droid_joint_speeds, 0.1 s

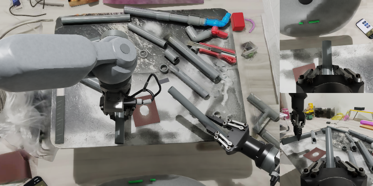R joints -101 57 45 120 20 -5 -43, 339 -170 101, 63 70 -34, 75 -67 0, 21. L joints -48 -67 100 -101 -6 -24 57, 355 64 82, -17 1 -98, 7 100 0, 26. Camera 124 18 986, 32 -2 -95, -5 -100 0

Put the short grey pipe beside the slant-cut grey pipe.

[0.00, 0.00, 0.00, 0.00, 0.00, 0.00, 0.00, 1.00, 0.05, 0.06, 0.01, 0.29, -0.38, 0.35, 0.07, 1.00]
